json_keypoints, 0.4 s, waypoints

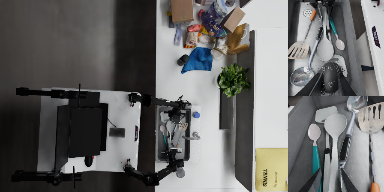R 342 -71 36, -14 84 -52, 98 7 -16, 35. L 327 160 174, -14 -66 -74, -99 4 15, 26. Camera 67 349 2000, 2 -1 -100, 100 6 1
{"right": {"points": [358.5, -172.0, 98.5, 314.7, -72.9, 40.2, 368.4, -69.3, 31.5]}, "left": {"points": [344.1, 238.9, 262.5, 304.6, 160.4, 177.6, 349.6, 158.6, 170.6]}}

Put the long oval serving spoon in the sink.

{"right": {"points": [359.7, -198.9, 169.0, 318.0, -100.2, 108.3, 372.6, -98.0, 99.6]}, "left": {"points": [339.8, 237.4, 261.6, 311.2, 157.0, 176.5, 330.9, 156.2, 173.0]}}
